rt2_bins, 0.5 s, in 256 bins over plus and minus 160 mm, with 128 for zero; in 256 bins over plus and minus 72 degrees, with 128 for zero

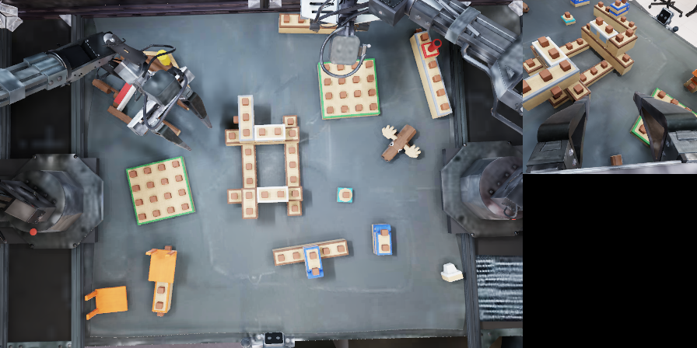R 338 -136 97, 0 0 -100, -7 -100 0, 57. L 122 145 109, -63 -62 -47, -76 62 20, 55. Camera -8 15 856, 7 1 -100, -3 -100 -1

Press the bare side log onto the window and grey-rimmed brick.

0 151 135 108 128 128 129 27 180 120 115 107 126 139 34
